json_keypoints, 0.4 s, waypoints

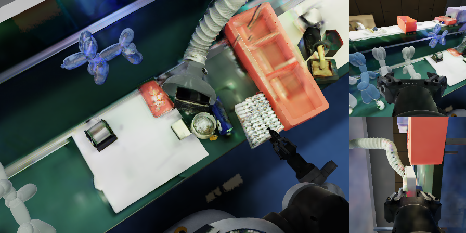R 239 -412 76, 100 9 0, -1 0 -100, 28. L 303 463 297, 75 -30 -59, -38 -93 0, 102. Camera 108 46 1233, 28 -18 -94, -55 -84 0
{"right": {"points": [119.8, -422.1, 76.1, 239.5, -411.8, 99.5, 239.3, -411.6, 51.6]}, "left": {"points": [213.2, 499.4, 367.8, 280.3, 406.6, 297.2, 326.2, 519.4, 297.5]}}

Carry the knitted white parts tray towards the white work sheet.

{"right": {"points": [127.8, -296.0, 76.4, 241.8, -258.5, 86.6, 241.8, -258.5, 66.6]}}
